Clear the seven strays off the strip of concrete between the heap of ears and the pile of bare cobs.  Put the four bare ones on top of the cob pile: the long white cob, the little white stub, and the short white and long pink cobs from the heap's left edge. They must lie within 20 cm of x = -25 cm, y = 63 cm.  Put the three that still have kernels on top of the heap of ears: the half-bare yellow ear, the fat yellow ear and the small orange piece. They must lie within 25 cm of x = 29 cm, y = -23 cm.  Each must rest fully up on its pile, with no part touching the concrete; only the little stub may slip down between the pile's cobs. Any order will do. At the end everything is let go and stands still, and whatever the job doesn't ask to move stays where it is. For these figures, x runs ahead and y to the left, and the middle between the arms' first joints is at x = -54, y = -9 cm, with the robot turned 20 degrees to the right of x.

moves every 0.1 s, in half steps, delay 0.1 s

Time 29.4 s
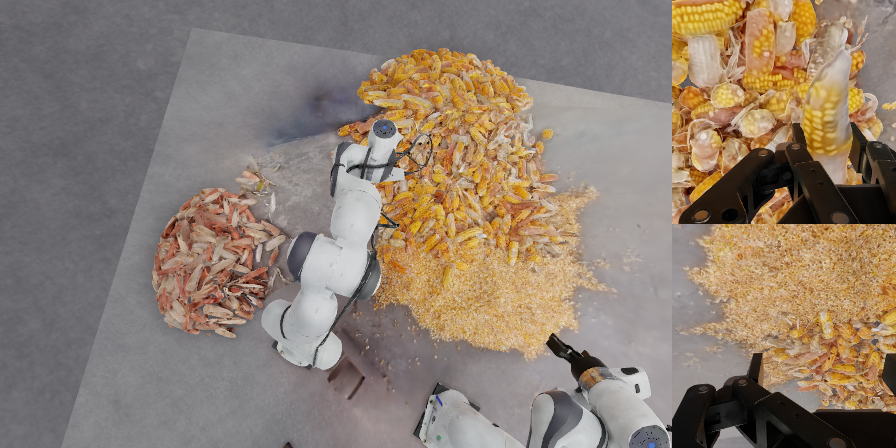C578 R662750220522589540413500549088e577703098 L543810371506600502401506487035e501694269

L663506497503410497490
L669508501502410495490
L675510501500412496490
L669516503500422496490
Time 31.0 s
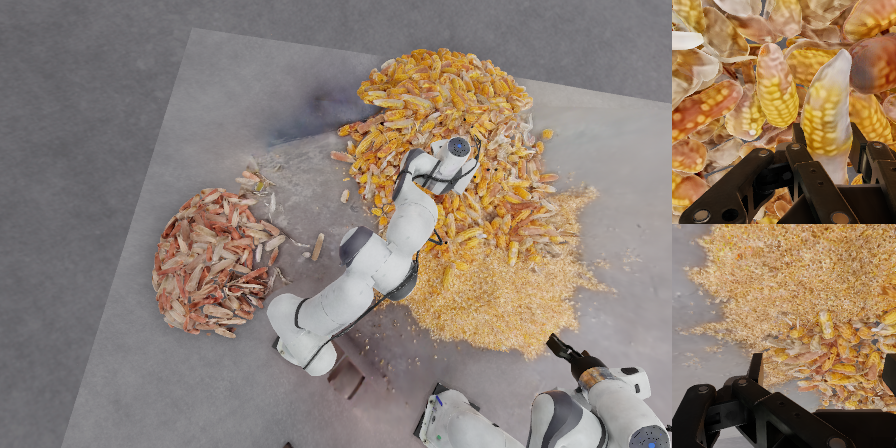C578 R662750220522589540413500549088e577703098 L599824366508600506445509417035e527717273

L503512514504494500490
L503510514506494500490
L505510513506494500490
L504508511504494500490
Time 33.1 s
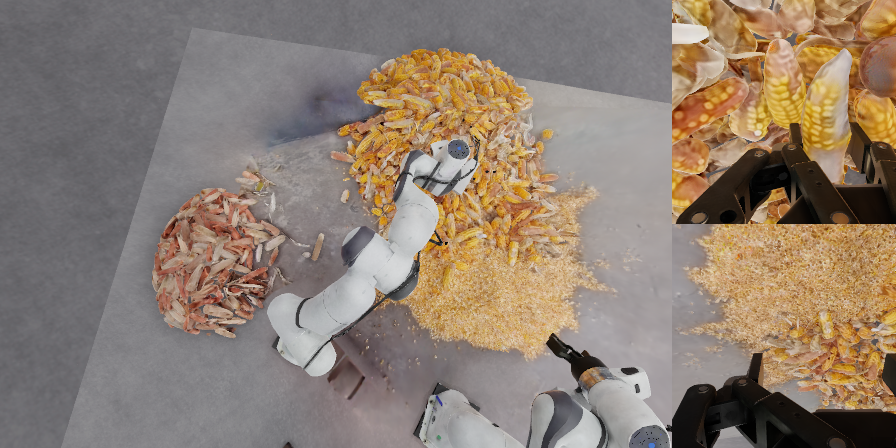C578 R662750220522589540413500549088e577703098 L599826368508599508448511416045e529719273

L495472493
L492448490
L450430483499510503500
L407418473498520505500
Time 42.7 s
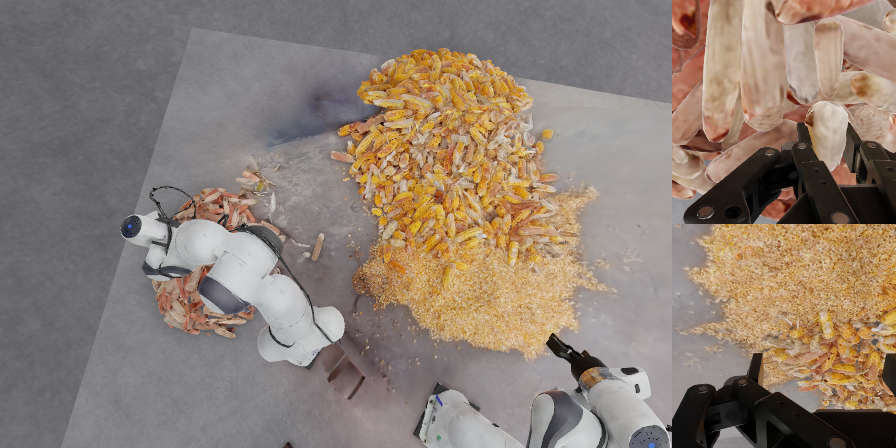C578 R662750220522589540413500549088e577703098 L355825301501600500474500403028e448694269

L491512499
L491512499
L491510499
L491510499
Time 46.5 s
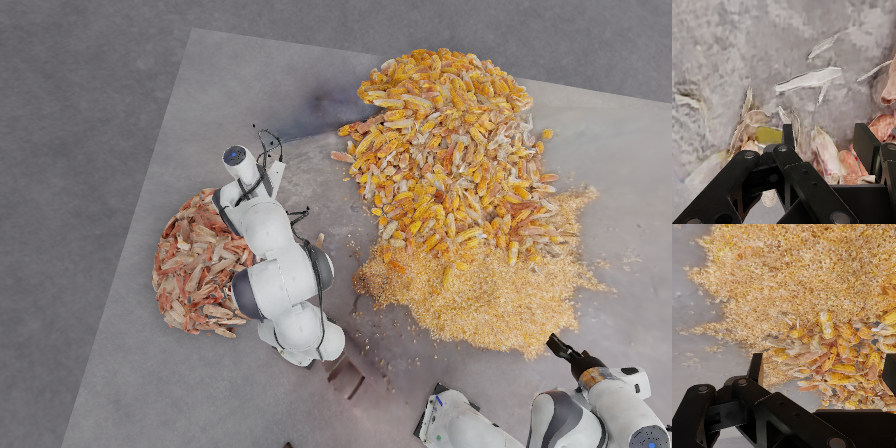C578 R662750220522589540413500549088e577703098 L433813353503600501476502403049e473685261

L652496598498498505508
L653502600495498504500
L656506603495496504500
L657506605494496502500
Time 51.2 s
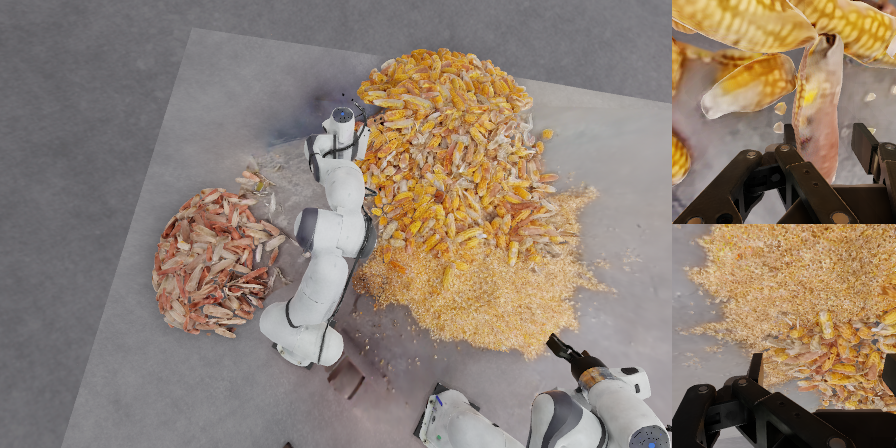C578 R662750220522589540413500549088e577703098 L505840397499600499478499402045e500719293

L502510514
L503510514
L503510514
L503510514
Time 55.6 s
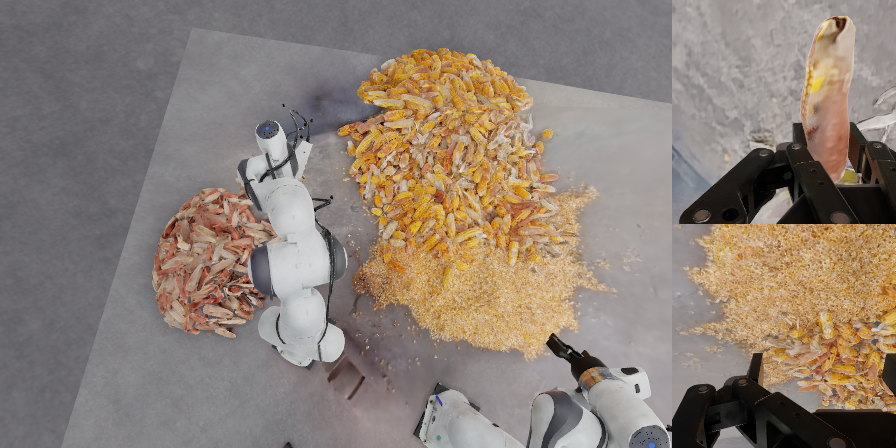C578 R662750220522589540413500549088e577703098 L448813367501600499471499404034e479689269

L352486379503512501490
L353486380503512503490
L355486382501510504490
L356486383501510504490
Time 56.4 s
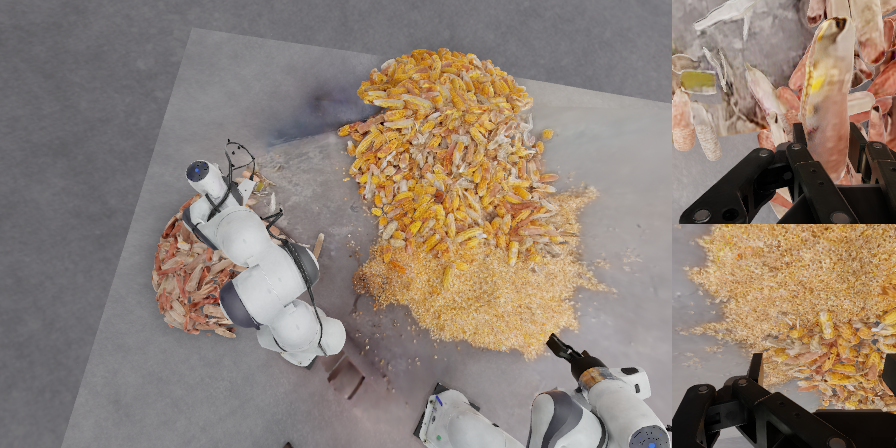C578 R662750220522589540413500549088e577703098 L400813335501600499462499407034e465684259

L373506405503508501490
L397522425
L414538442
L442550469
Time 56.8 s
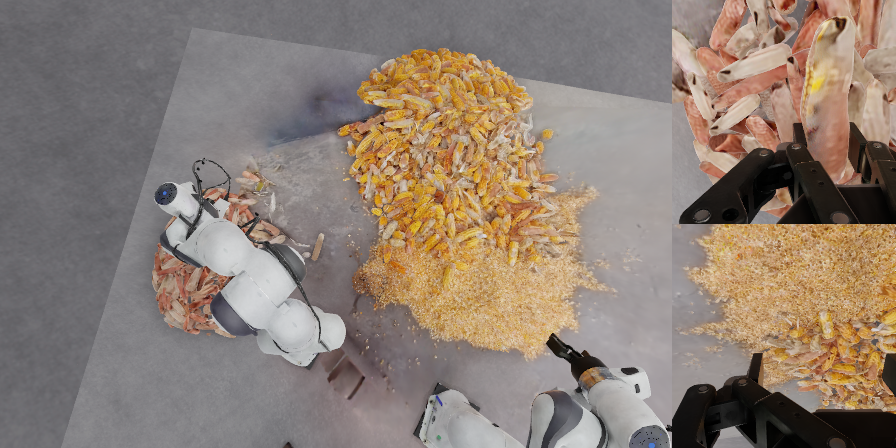C578 R662750220522589540413500549088e577703098 L382813320501600500459501409034e460685257

L465556488
L483550505
L491540510
L491530510
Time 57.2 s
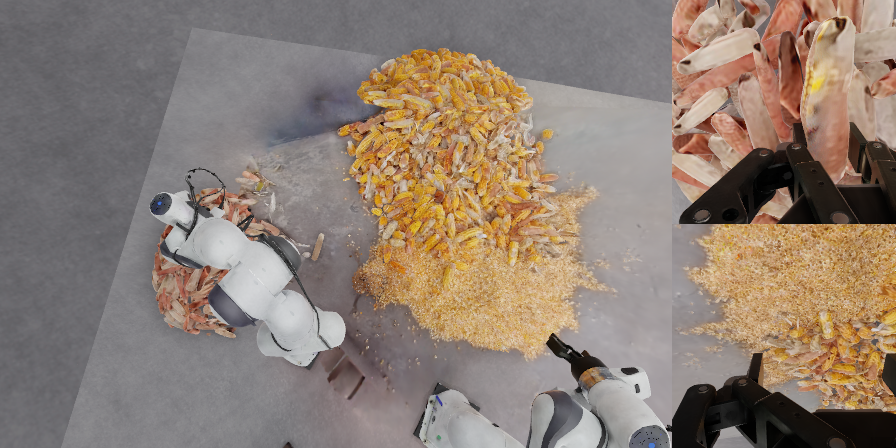C578 R662750220522589540413500549088e577703098 L377820317501600500458500409034e457687262

L490522506
L489516504
L490514502
L490512502
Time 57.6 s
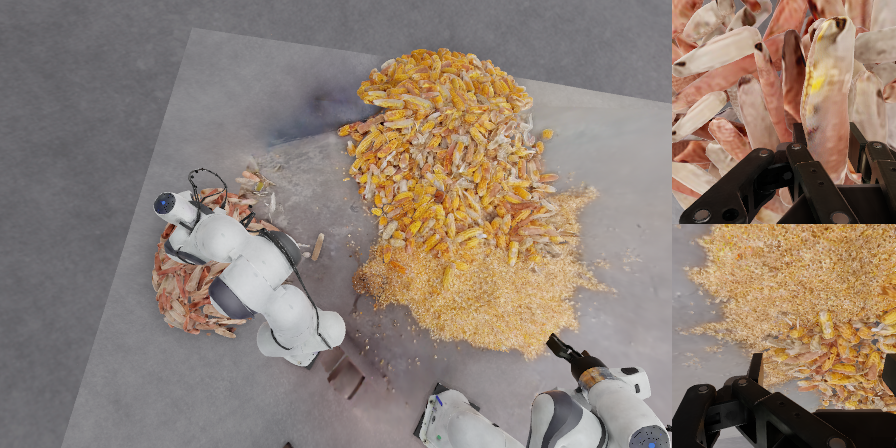C578 R662750220522589540413500549088e577703098 L377824317501600499458500409034e457689265

L493512503
L493512503
L493512503
L493510503
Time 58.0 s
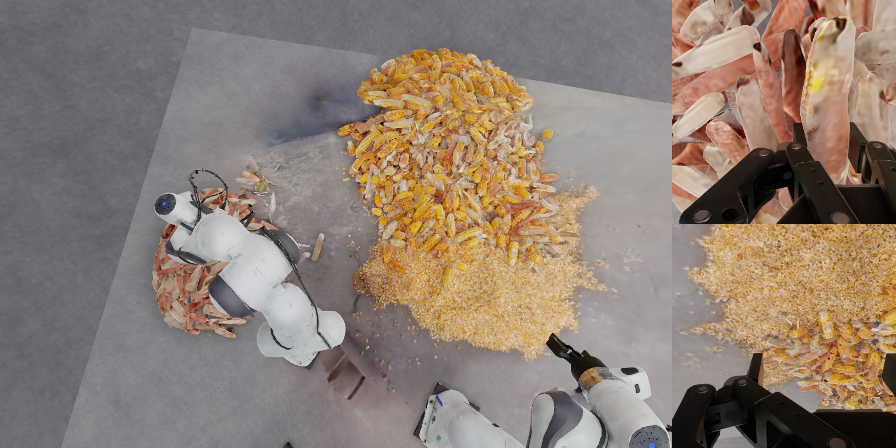C578 R662750220522589540413500549088e577703098 L377825317501600499458500409034e456690266

L493506503
L493504503
L491502504
L492502501
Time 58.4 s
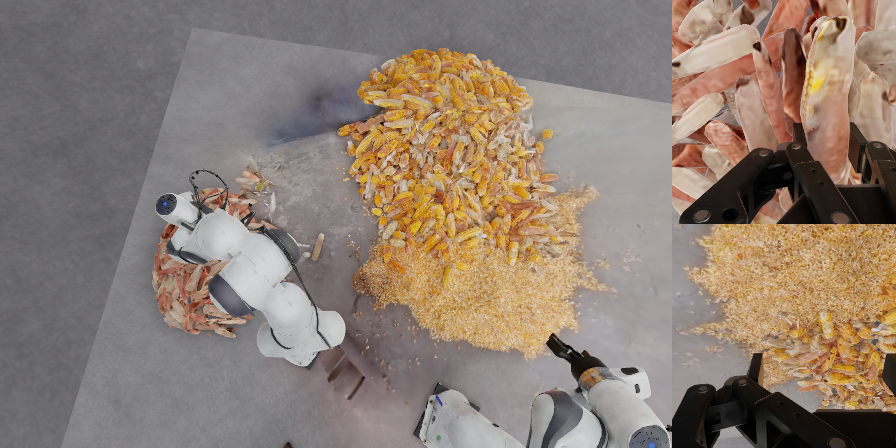C578 R662750220522589540413500549088e577703098 L377826317501600500458500409034e456690267

L494502500
hold
hold
hold
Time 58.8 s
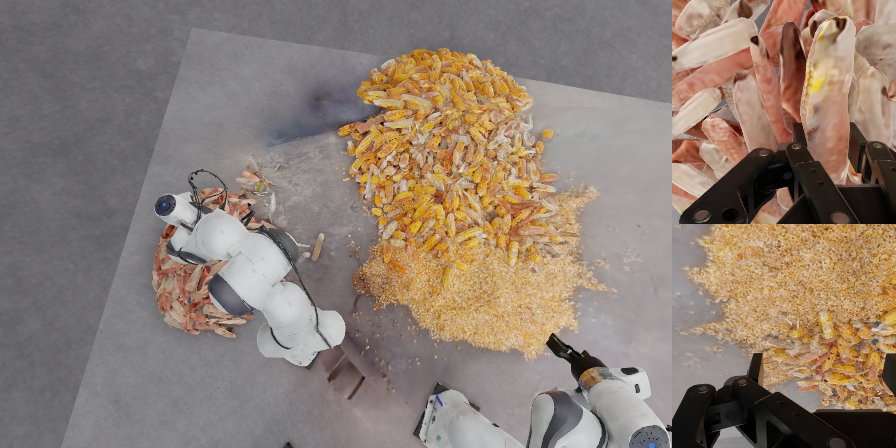C578 R662750220522589540413500549088e577703098 L376826318500600500459500409034e456690267

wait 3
L500498500500502500516
L500498500500502500516
L500496500500500500516
L502496499500500500511
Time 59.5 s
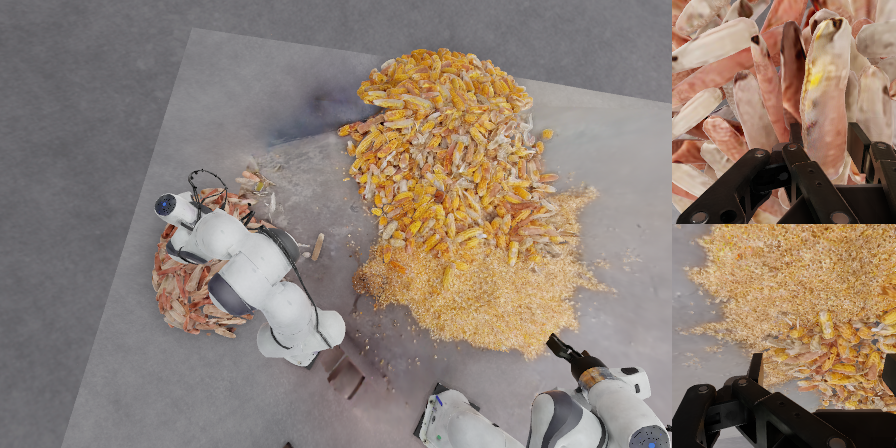C578 R662750220522589540413500549088e577703098 L376826318500600500458500409044e456690267

L504470499
L506444498
L548424491498510501500
L598408482497520499500
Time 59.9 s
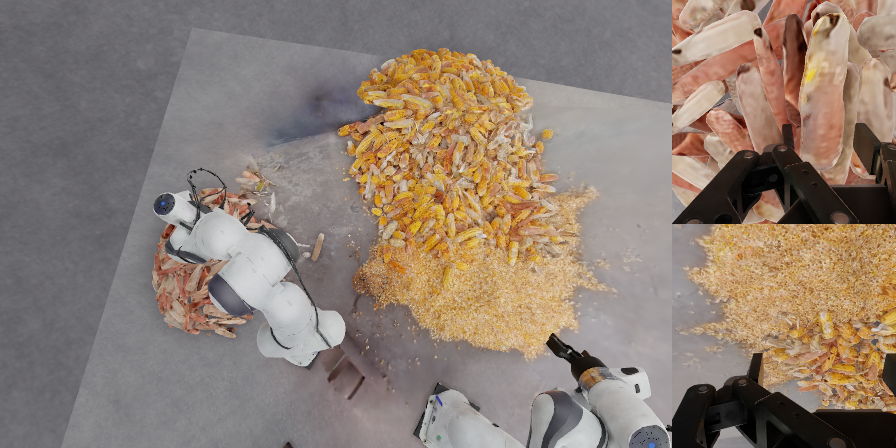C578 R662750220522589540413500549088e577703098 L375824319499600501457500410050e456689265

L660420474499536496500
L706438466500548496500
L731462457501560493500
L737476452502568495500
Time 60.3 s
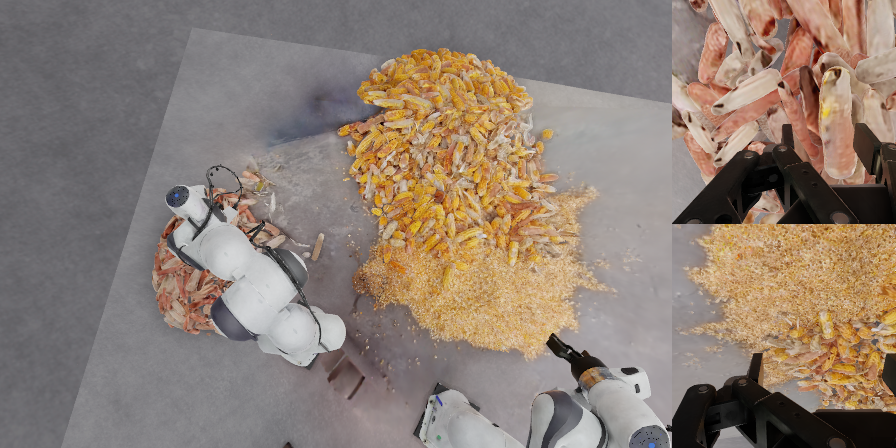C578 R662750220522589540413500549088e577703098 L391815319498600498441497419050e461682252

L734484455505576496500
L729488459506582498500
L724488461506586498500
L719490461506590498500
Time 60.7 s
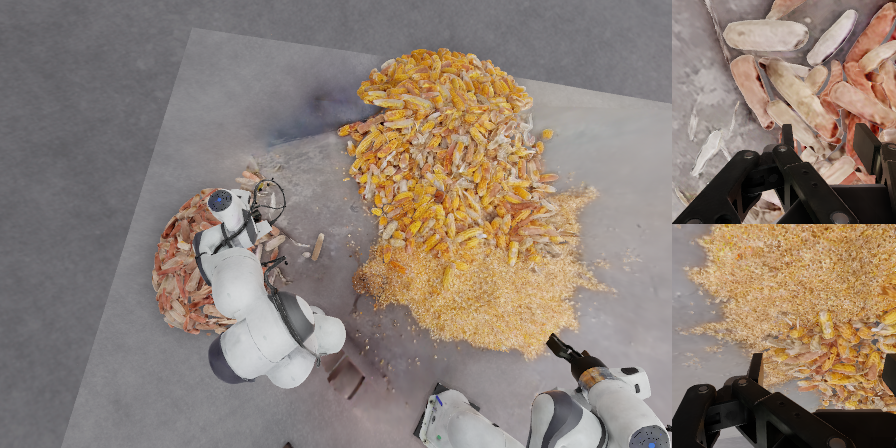C578 R662750220522589540413500549088e577703098 L423813314499600497415498447050e464678231

L713492461506588498500
L710494460506588500500
L706506460504582500505
L702516460504576500505
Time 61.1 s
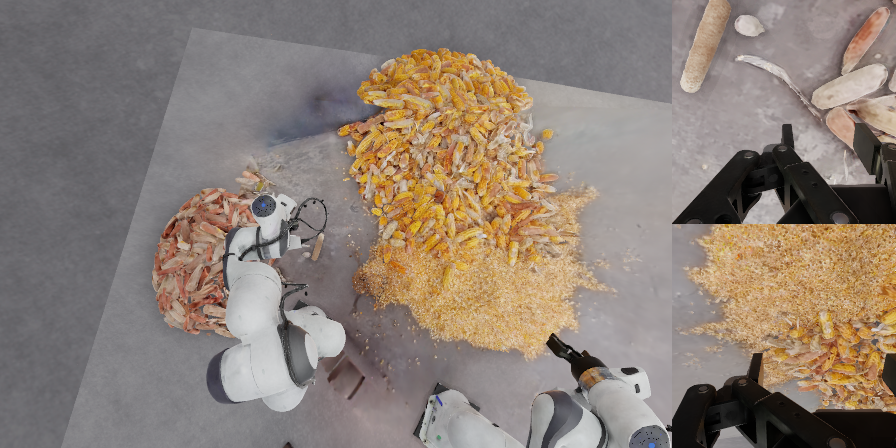C578 R662750220522589540413500549088e577703098 L454814312501600498401500487050e464678219

L669544464504564500505
L640568467503552501500
L588580473503536501500
L548586481498522501500
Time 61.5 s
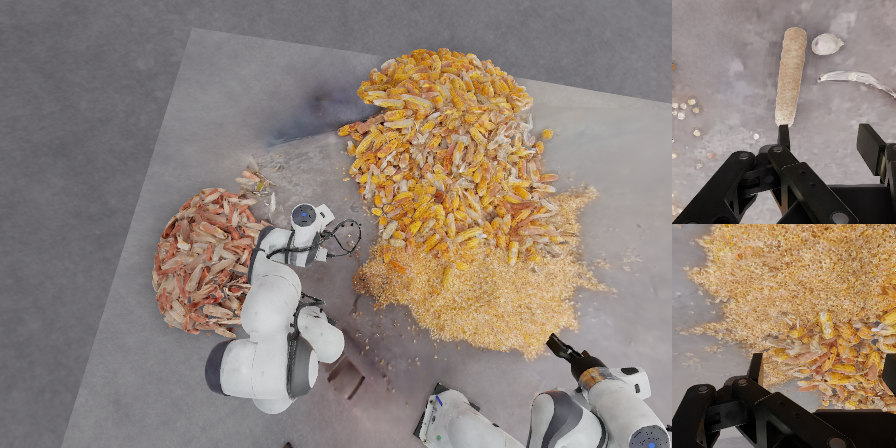C578 R662750220522589540413500549088e577703098 L479819308500600500402500519055e465678220

L518566486496512501500
L507542491496506501500
L504520494
L507504497
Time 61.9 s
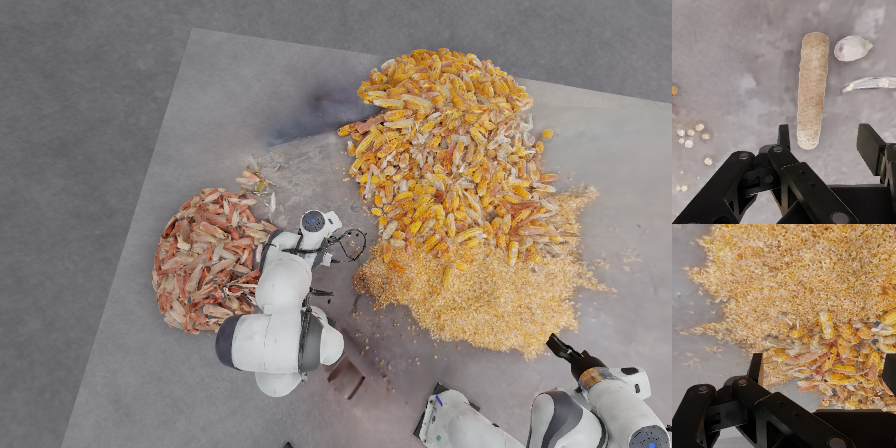C578 R662750220522589540413500549088e577703098 L483828307499600500403499525055e469677230

L509498496
L509498494
L509498494
L507498495
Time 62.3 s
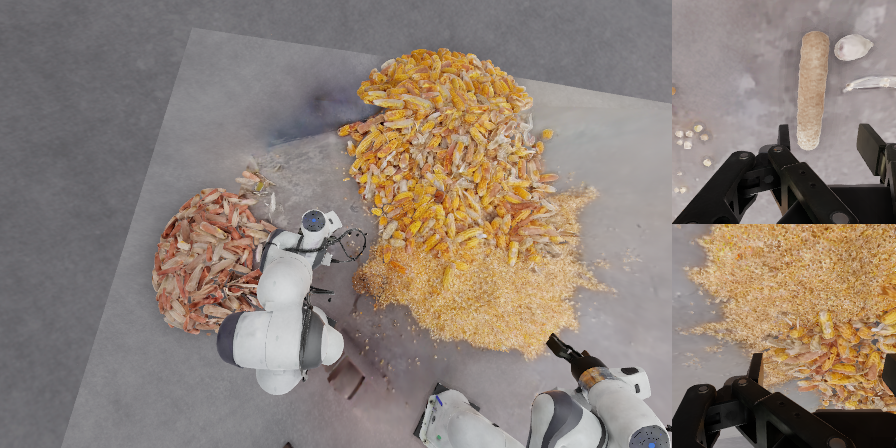C578 R662750220522589540413500549088e577703098 L483829307499600500403499525055e469677232

L504498494
L502498495
L500498496
L500498496
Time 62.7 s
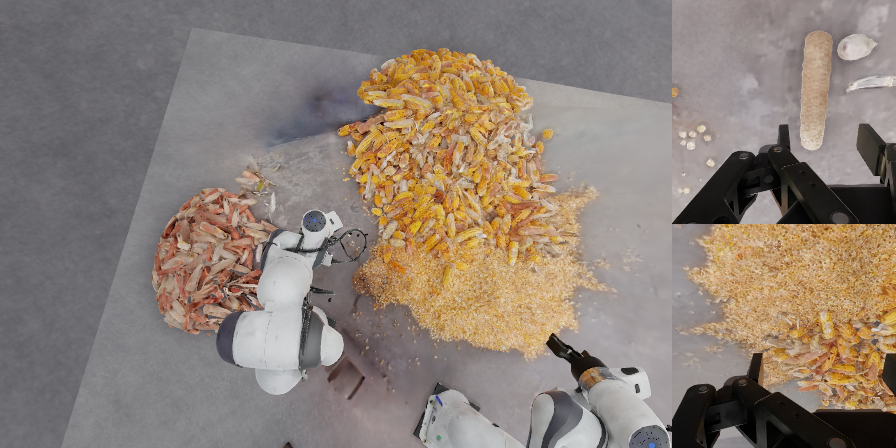C578 R662750220522589540413500549088e577703098 L484829307499600500403499526055e469677232

L500498496
L500498496
L500498496
L500498496
L501498497
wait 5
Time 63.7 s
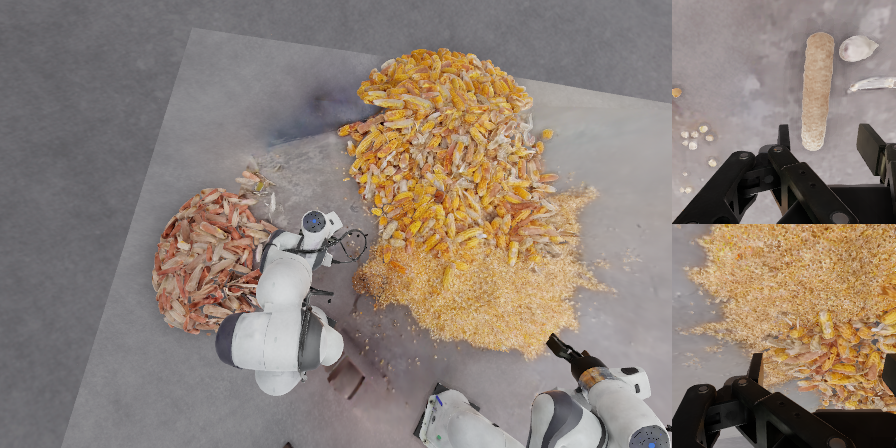C578 R662750220522589540413500549088e577703098 L484828306500600500403500526055e469677231

hold
L499522507
L499542513500502500500
L499564513
L497584514499504503500
L492586507499504507500
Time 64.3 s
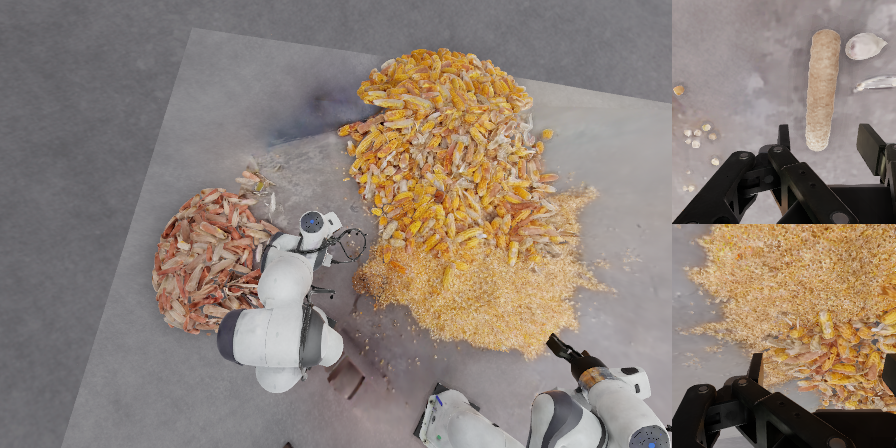C578 R662750220522589540413500549088e577703098 L485831307503600500403503526055e470677234

L489580504497504510500
L486558508500504511482
L490538513501504508482
L493524516500502506482
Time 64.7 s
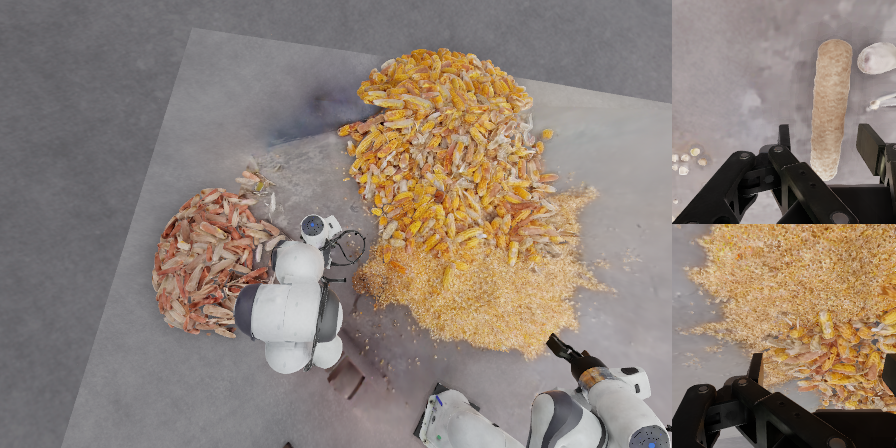C578 R662750220522589540413500549088e577703098 L484839305502600499404502527047e476679245

L496516517
L496514517
L498516516
L496516512
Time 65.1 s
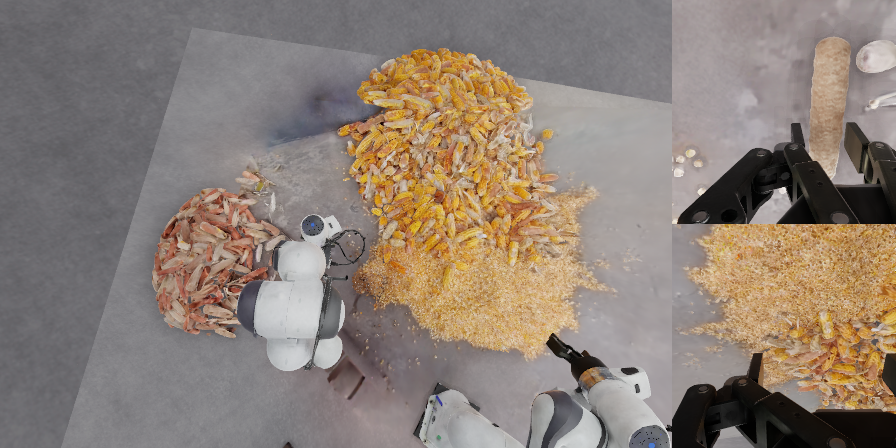C578 R662750220522589540413500549088e577703098 L484840306502600499404502527037e478679247

L495516509
L495512504
L496506501
hold
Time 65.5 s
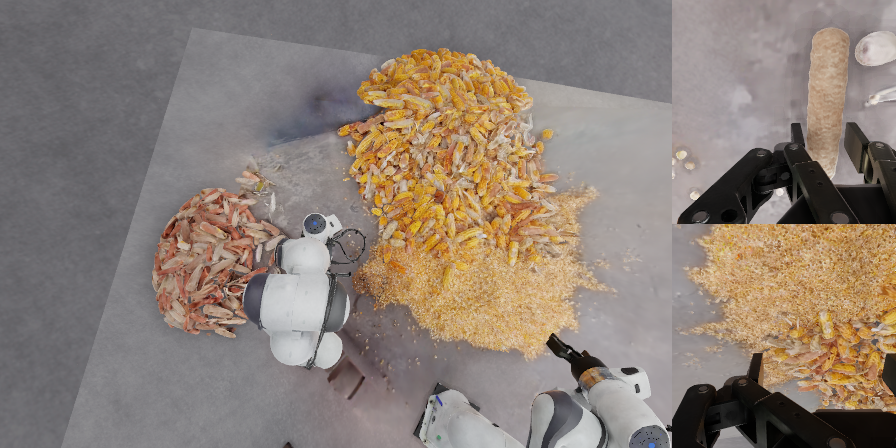C578 R662750220522589540413500549088e577703098 L483842307500600499404500528037e480680250

L502496499502500499464
L504494499502500499464
L503492497502500499465
L503494497502500499475
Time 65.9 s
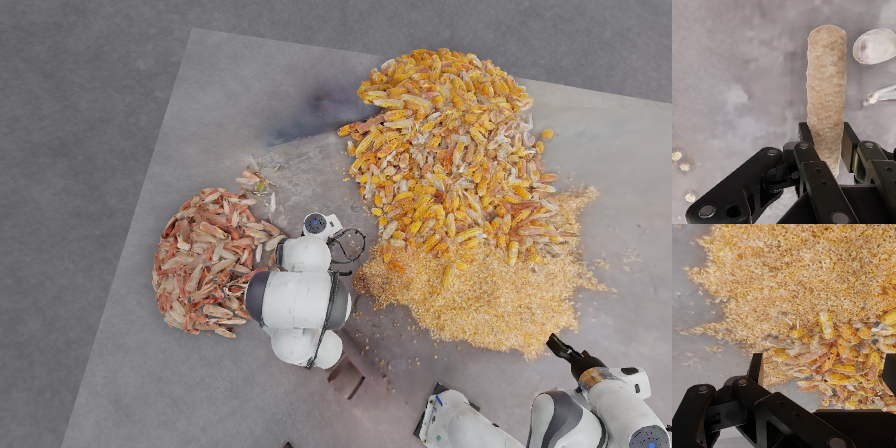C578 R662750220522589540413500549088e577703098 L483842308499600499404499528025e481681251

L503474497502500499476
L502456495502500499476
L498422494501496497490
L496394491499494496490
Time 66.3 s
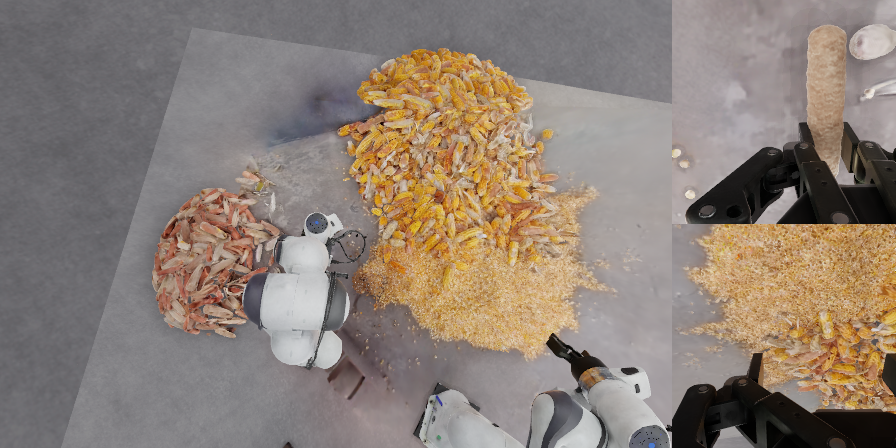C578 R662750220522589540413500549088e577703098 L483841308497600500404498528025e478680248

L468364489500486494490
L438344491502478495490
L386354490503466497490
L350374487506458498490
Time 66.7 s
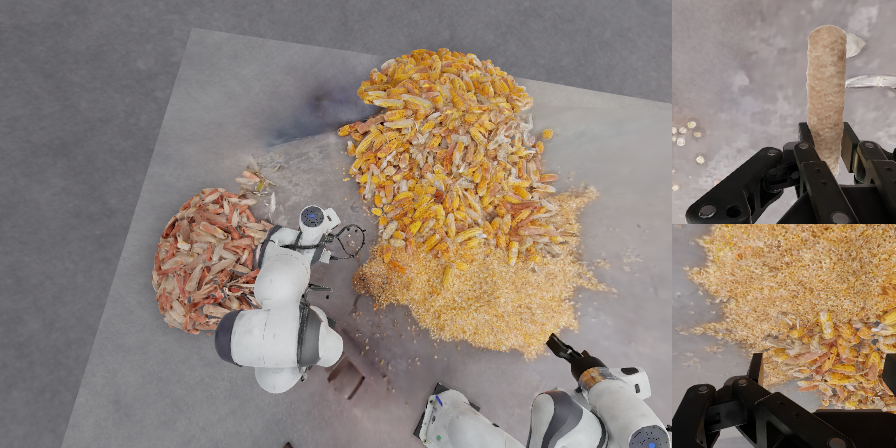C578 R662750220522589540413500549088e577703098 L480825308499600497402500522025e467678230

L323412483504450500490
L309446482503446501490
L303472482501442502490
L300486486498440505490
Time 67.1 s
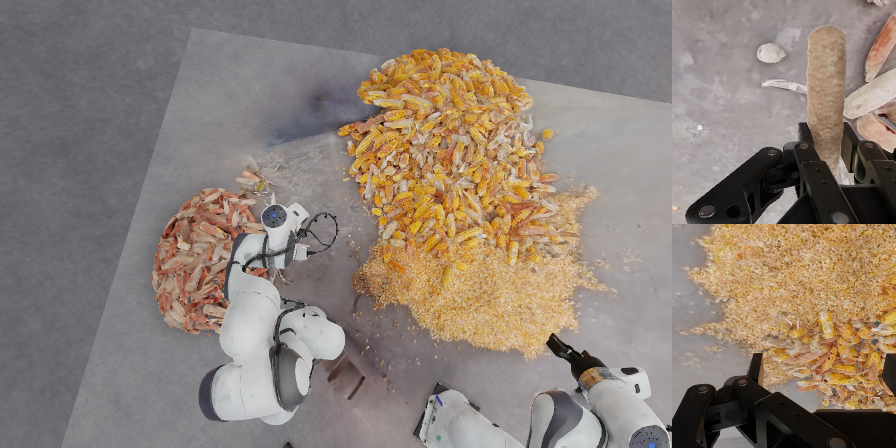C578 R662750220522589540413500549088e577703098 L456812307502600501400502496025e460680209

L296494487496438506490
L293498489492438507490
L289504490490438508490
L288506493490436506490
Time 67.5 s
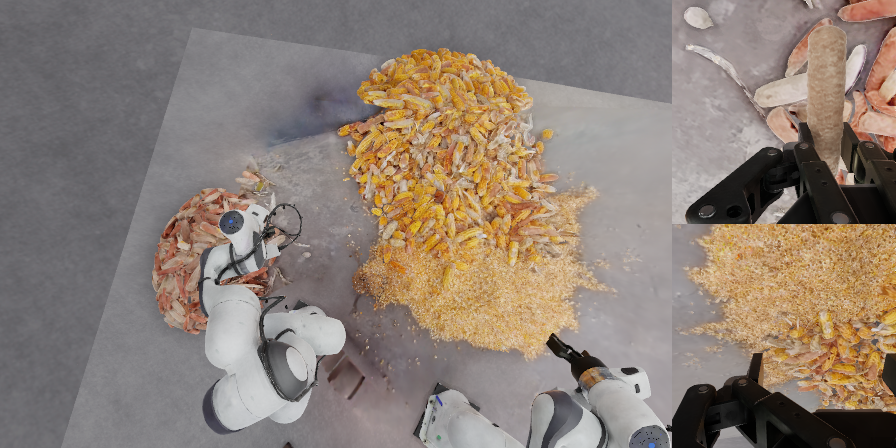C578 R662750220522589540413500549088e577703098 L428810305503600503406504466025e461680210

L289510497491438504490
L288512497491440504490
L294518497490450506490
L302524496490458506490
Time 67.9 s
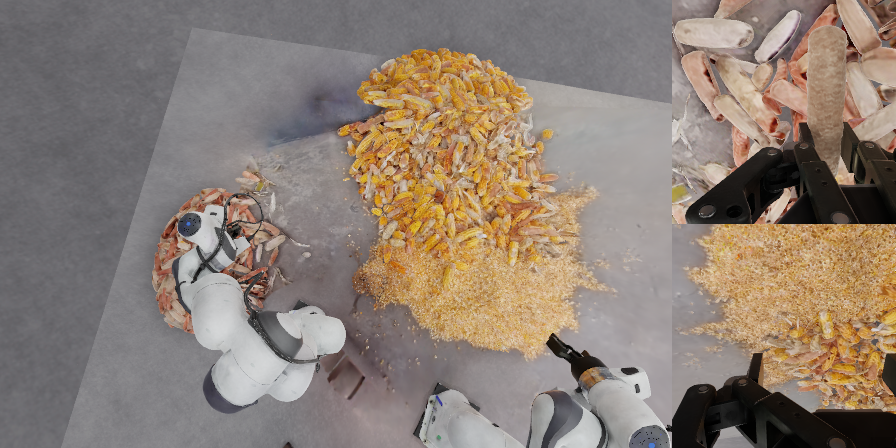C578 R662750220522589540413500549088e577703098 L401810303504600504422505438025e460679224

L330536500489470509490
L353548499488478507490
L395558497488486507490
L431562494490492506490
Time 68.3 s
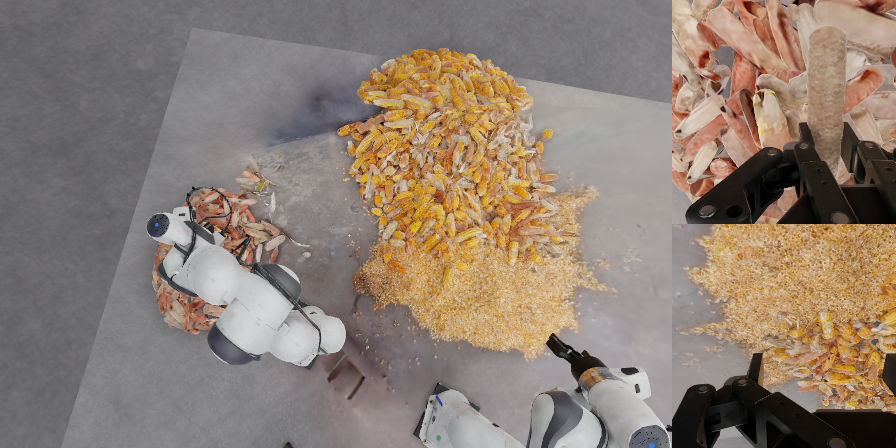C578 R662750220522589540413500549088e577703098 L379814303502600503434504425025e459681246

L459554495493498503490
L475542497
L480528497
L480520497
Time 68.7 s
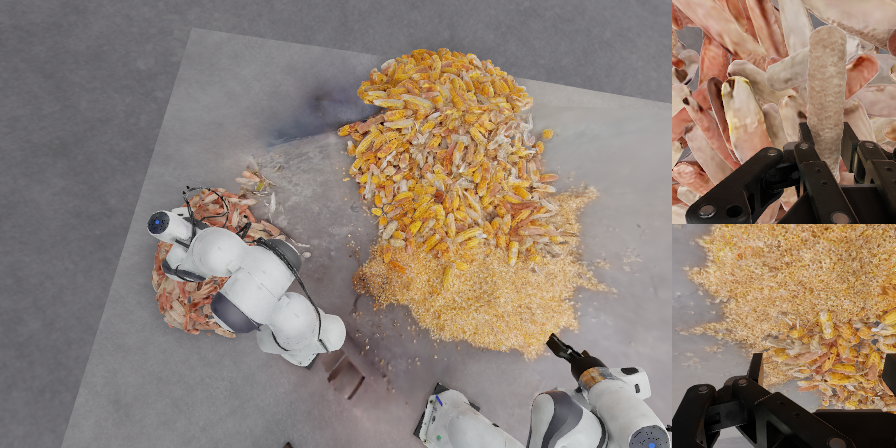C578 R662750220522589540413500549088e577703098 L374822303500600499436500423025e459686259

L482516499
L482516499
L484518498
L484518498
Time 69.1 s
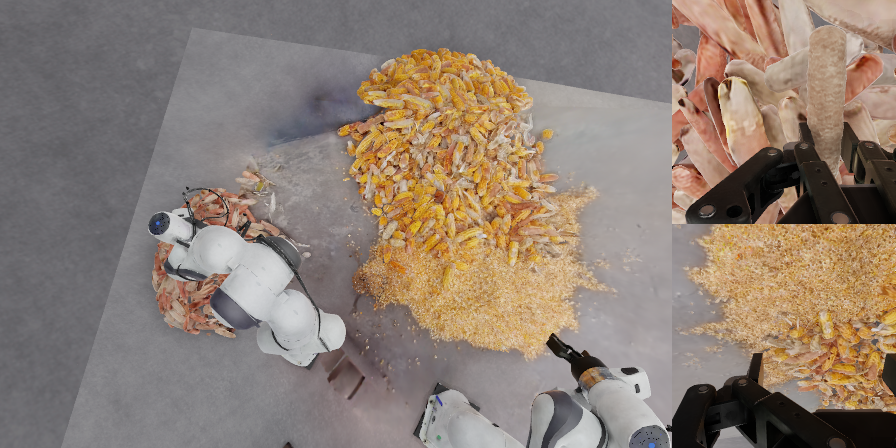C578 R662750220522589540413500549088e577703098 L374823303501600500436500423025e458686261

L483518496
L483516496
L481514497
L481510497
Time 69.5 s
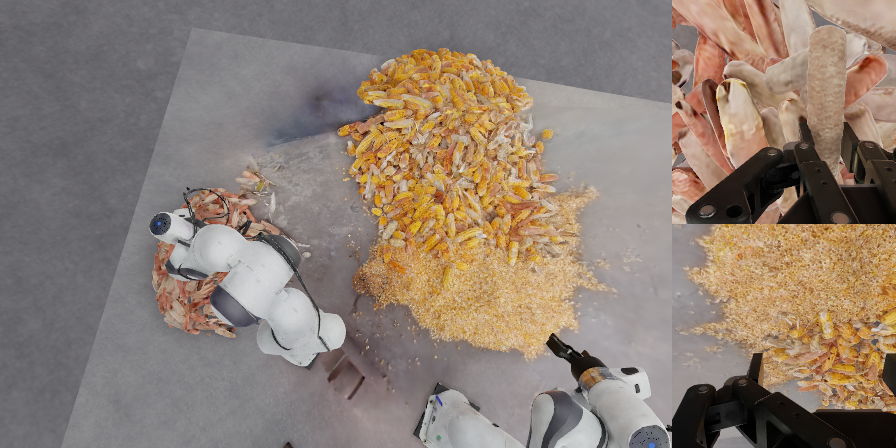C578 R662750220522589540413500549088e577703098 L374825303501600499436500423025e458687262

L481508497
L484506498
L484506498
L486506497
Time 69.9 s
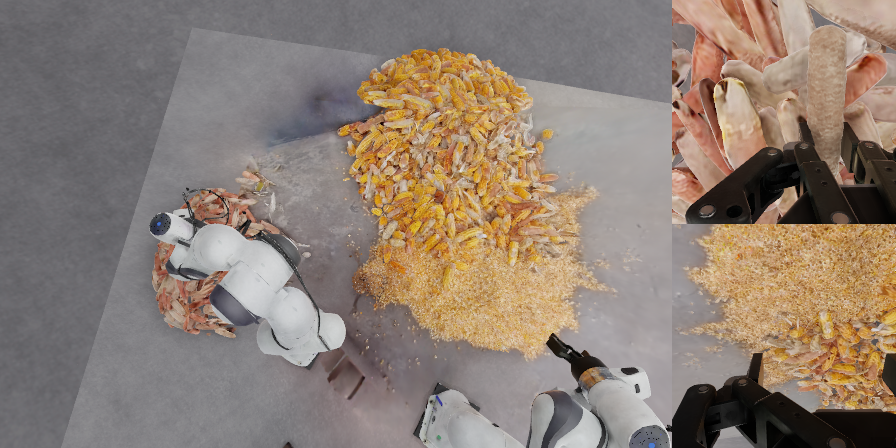C578 R662750220522589540413500549088e577703098 L374825303501600500436500423025e457687263

L488506498
L494504500
hold
hold
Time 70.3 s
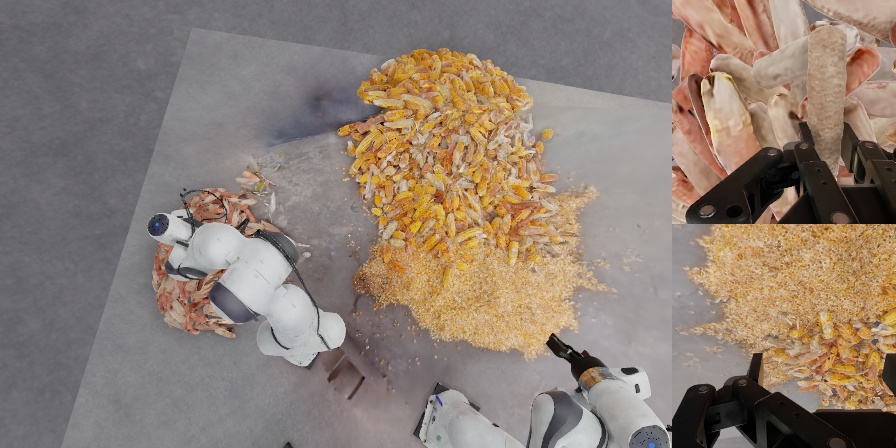C578 R662750220522589540413500549088e577703098 L372826302500600499436500424025e457688264

hold
L504498499
L504498499
L504498499
L504498499
L504498499
L504498499
L504498499
L504498499
L504498499
L504498499
L504498499
L504498499
L504498499
L504498499
L504496499500500500516
L503496501500500500516
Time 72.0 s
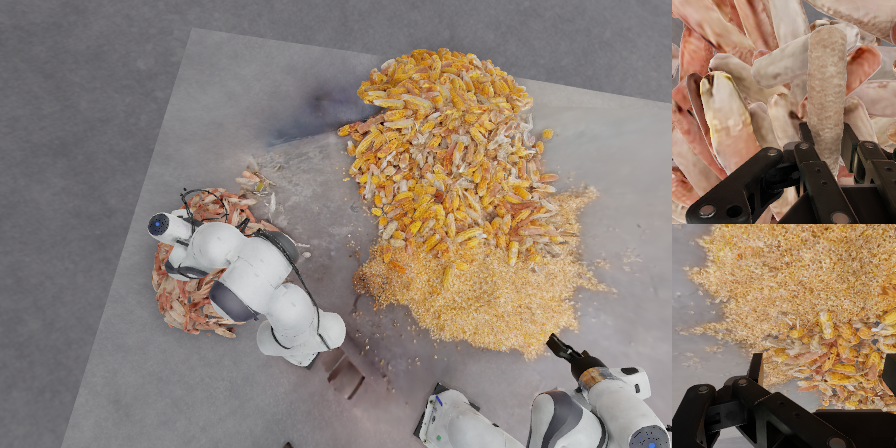C578 R662750220522589540413500549088e577703098 L372827302500600499436499424025e456689264

L503494501500500500516
L503494501500500500510
L504472500
L504450500
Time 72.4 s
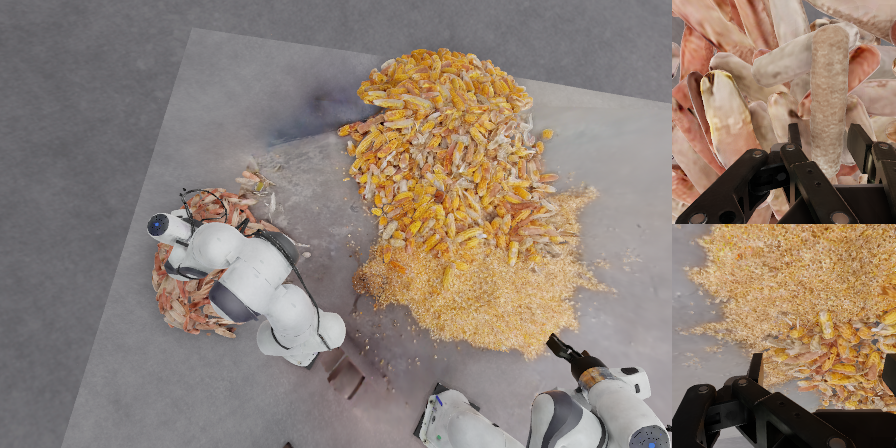C578 R662750220522589540413500549088e577703098 L372826303500600500436500423041e457688263

L540430499
L574418496497502499500
L627430494496502495500
L668446495497504493500
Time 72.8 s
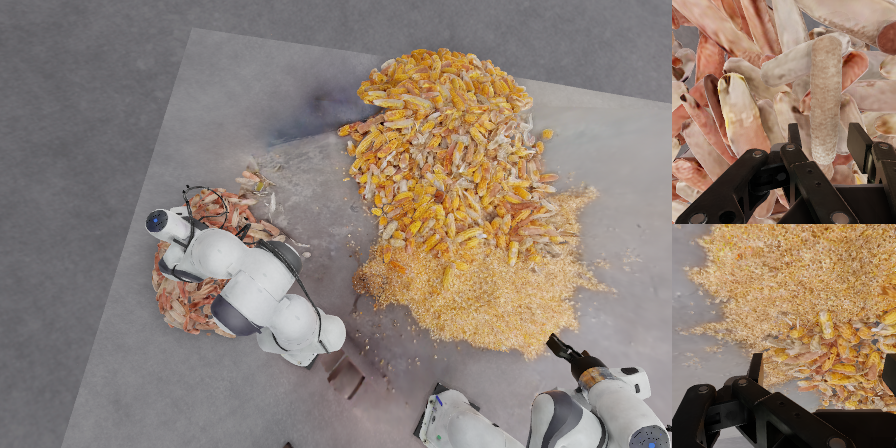C578 R662750220522589540413500549088e577703098 L375818302499600497435497424041e459684255

L690466495498506490500
L696476494498506490500
L691480492498508490505
L682482491495508493505
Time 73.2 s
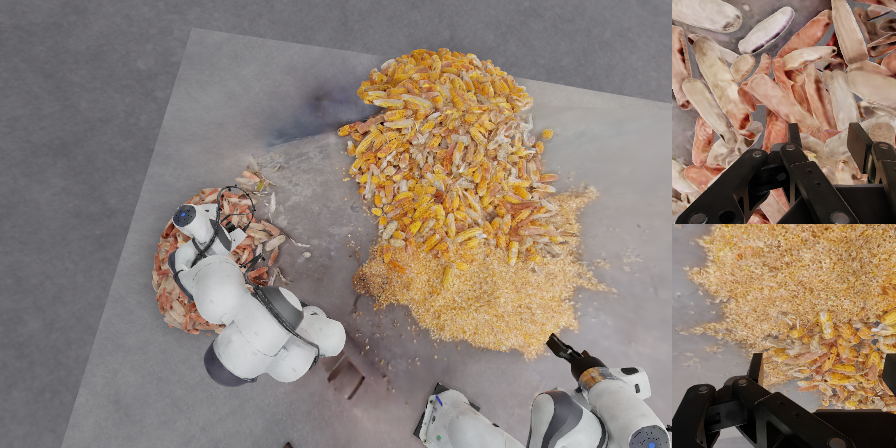C578 R662750220522589540413500549088e577703098 L403814301506600493433499426041e460679232

L675484490493508494507
L668486488492506497500
L663492488490506497500
L663496488491506499500
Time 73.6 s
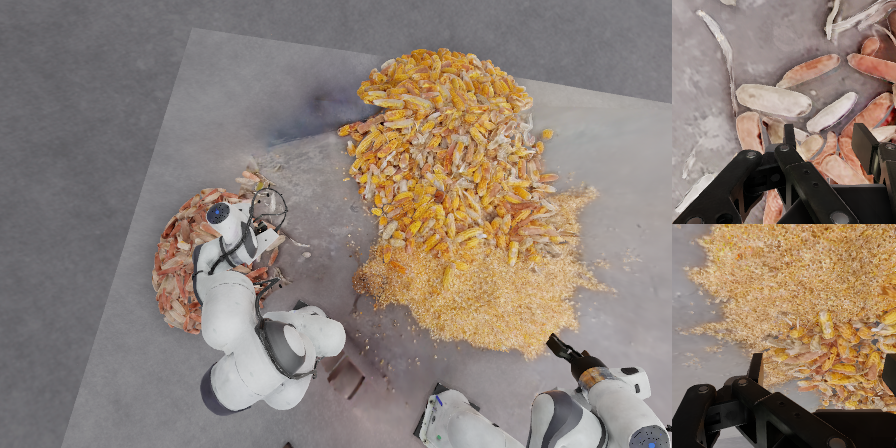C578 R662750220522589540413500549088e577703098 L432813300513599490430502429047e460679217

L661512487491506499500
L663524488492504497500
L637546486492500497500
L610564488
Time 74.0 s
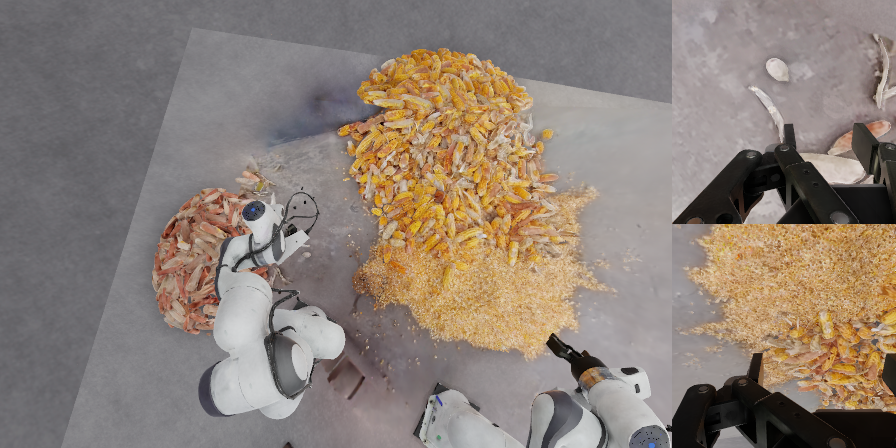C578 R662750220522589540413500549088e577703098 L458816298515598485426501432047e460679214

L563572492496498501500
L530576494497496503500
L503558501496496506500
L488538507497498508500
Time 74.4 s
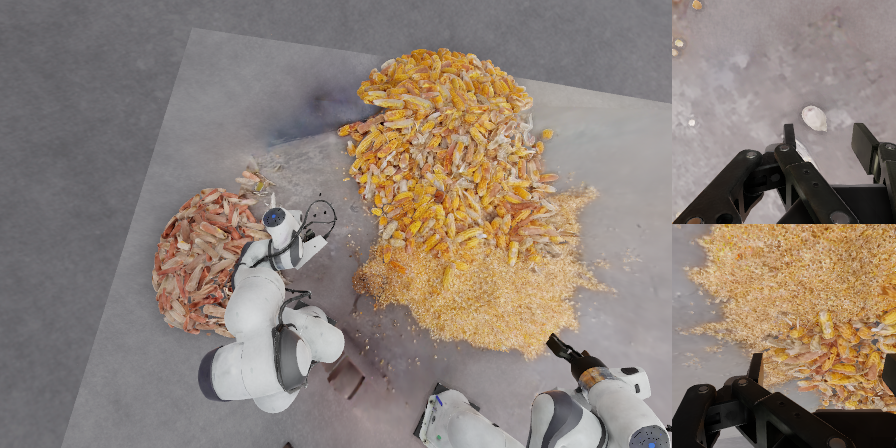C578 R662750220522589540413500549088e577703098 L471824295518597485426503432047e460678219

L483522511497500508500
L484510515
L487506516
L487506516
